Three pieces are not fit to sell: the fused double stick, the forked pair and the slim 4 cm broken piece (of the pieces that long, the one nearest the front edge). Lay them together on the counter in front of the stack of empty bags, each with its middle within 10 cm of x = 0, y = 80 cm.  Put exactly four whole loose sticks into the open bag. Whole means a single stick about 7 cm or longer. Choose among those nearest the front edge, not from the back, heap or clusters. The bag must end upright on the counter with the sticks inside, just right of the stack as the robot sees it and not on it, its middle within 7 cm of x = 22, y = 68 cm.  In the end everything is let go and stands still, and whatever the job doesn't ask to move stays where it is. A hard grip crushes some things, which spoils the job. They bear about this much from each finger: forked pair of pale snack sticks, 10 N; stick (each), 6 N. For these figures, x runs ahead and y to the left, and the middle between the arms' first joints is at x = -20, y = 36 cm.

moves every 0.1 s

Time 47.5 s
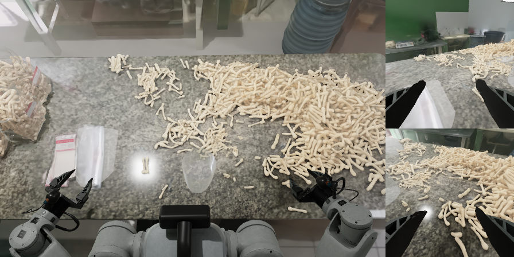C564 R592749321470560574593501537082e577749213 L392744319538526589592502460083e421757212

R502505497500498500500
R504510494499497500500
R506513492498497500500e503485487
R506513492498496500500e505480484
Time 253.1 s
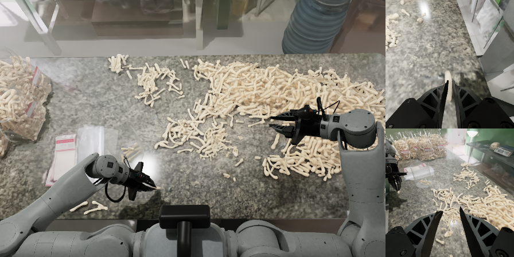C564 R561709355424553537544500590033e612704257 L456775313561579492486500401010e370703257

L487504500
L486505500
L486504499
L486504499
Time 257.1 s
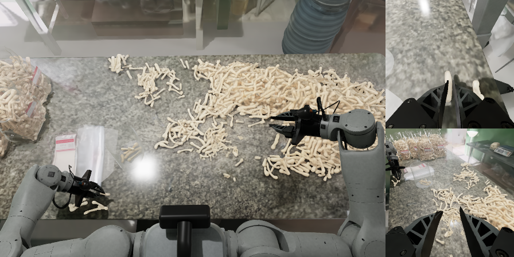C564 R561709355424553537544500590033e612704257 L400790309561579492486500401010e370703245

L493507500
L495507500
L496506500
L496506500
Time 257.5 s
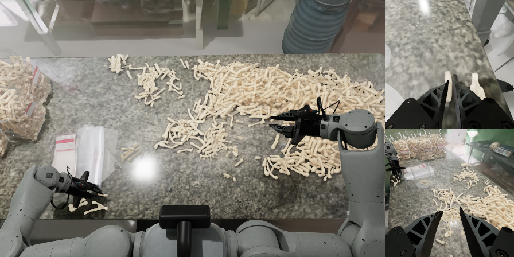C564 R561709355424553537544500590033e612704257 L397793309561579492486500401010e370703246

L496505501
L497504501
L498504501
L498504500
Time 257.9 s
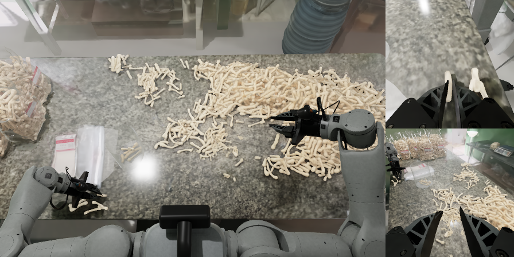C564 R561709355424553537544500590033e612704257 L396795309561579492486500401010e370704248

L498504500
L499502501
L501502501
L501503501
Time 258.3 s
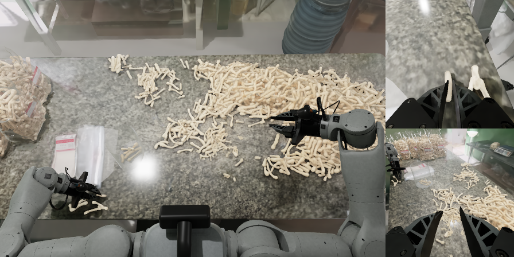C564 R561709355424553537544500590033e612704257 L395796309561579492487500401010e370704248

L501504500
L501504500
L501505500
L501505500
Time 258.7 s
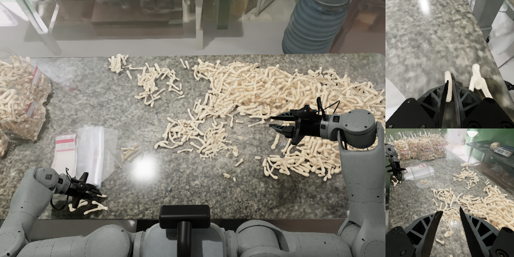C564 R561709355424553537544500590033e612704257 L395797309561579492487500401010e370704249

L501504500
L501504501
L500505501
L500505500
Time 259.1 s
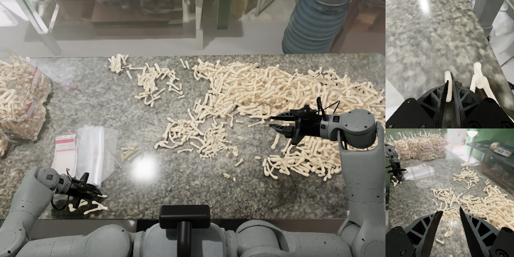C564 R561709355424553537544500590033e612704257 L395799309561579492487500401010e370704250

L501503500499501499509
L501501500499501499509
L501500500500500500505
hold
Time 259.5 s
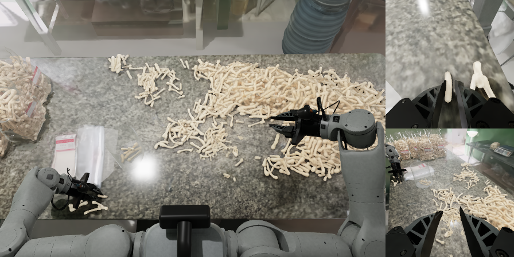C564 R561709355424553537544500590033e612704257 L395799309561579491486500401017e370704251

hold
hold
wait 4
L500488500
L500476500
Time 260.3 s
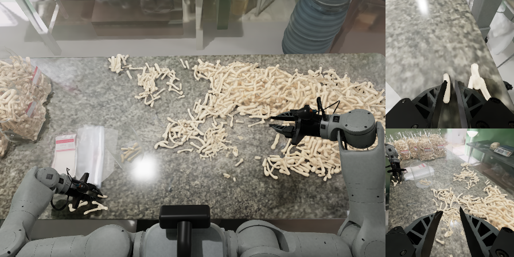C564 R561709355424553537544500590033e612704257 L395796308561579490486499401017e370704249

L495462501501499499500
L490455499501498498500
L482454498501497497523
L477455496501497496523
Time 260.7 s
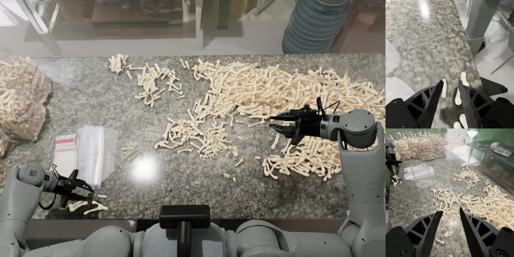C564 R561709355424553537544500590033e612704257 L391779308564576492488500401033e371702242

L475458496501496496511e503453504
L473460486497497496500e507434516
L474463484496497497500e511429525
L475463488496498498500e515426535
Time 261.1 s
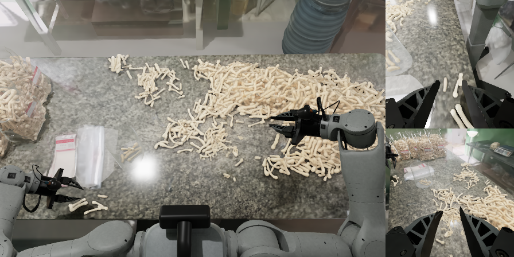C564 R561709355424553537544500590033e612704257 L384767305569573498493503400039e372689243

L483473493496500500500e513443534
L490485497496501501500e510462529
L496497497496501501500e505483518
L498502496
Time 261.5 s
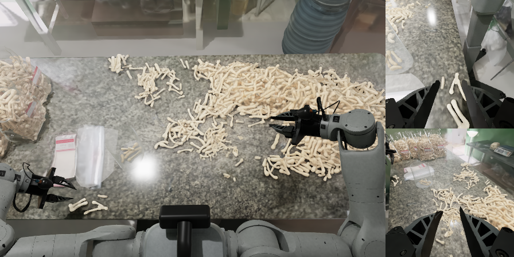C564 R561709355424553537544500590033e612704257 L381762304569573495493500400039e375676251

hold
hold
hold
hold
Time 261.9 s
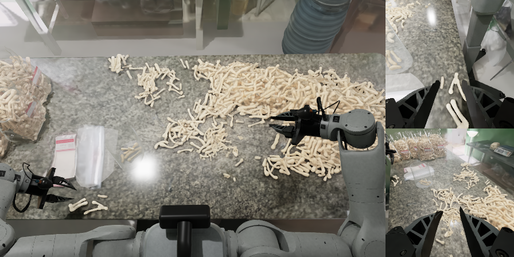C564 R561709355424553537544500590033e612704257 L381762304569573495493500400039e375676251

hold
hold
hold
hold
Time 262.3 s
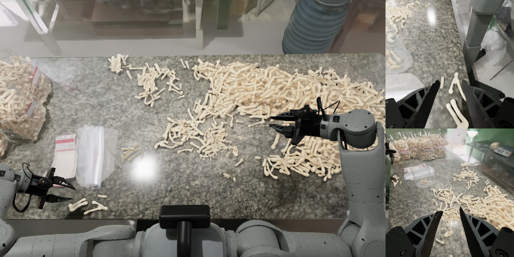C564 R561709355424553537544500590033e612704257 L381762304569573495493500400039e375676251

hold
hold
hold
hold
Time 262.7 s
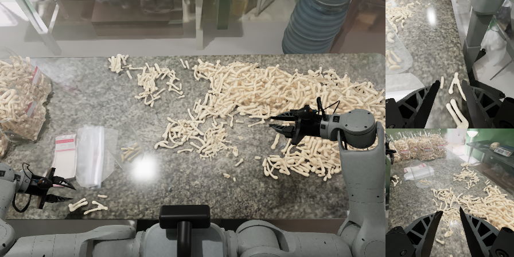C564 R561709355424553537544500590033e612704257 L381762304569573495493500400039e375676251

done
